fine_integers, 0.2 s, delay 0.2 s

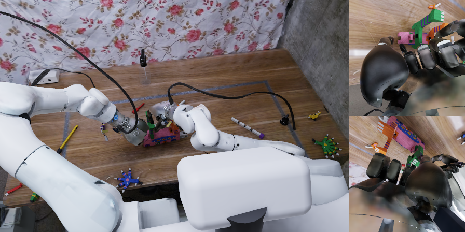R 488 104 161, -3 34 -94, -100 -10 0, 17, tips 3 -158 236, 4 -184 238, 9 -149 145, 31 -152 139, 49 -153 126. L 492 190 117, 59 7 -80, -29 -91 -30, 21, tips -31 155 225, -30 185 222, -17 158 128, 3 162 122, 21 171 111. Camera -174 120 1060, 61 -9 -78, -15 -99 0
48812,10360,16069,-21380,19371,3722,1682,347,-15828,23594,357,-18374,23760,910,-14944,14484,3065,-15226,13857,4941,-15283,12613,49153,18983,11682,-27511,5601,-8841,2123,-3129,15546,22454,-3012,18531,22152,-1696,15846,12774,320,16215,12197,2060,17114,11087

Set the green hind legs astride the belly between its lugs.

48942,10338,15037,-21350,19482,3617,0,349,-15825,23595,357,-18373,23760,910,-14944,14484,3065,-15226,13857,4941,-15283,12613,49138,18991,11682,-27504,5616,-8858,2390,-3103,15616,22424,-2986,18445,22119,-1696,15846,12774,322,16212,12201,2059,17114,11087
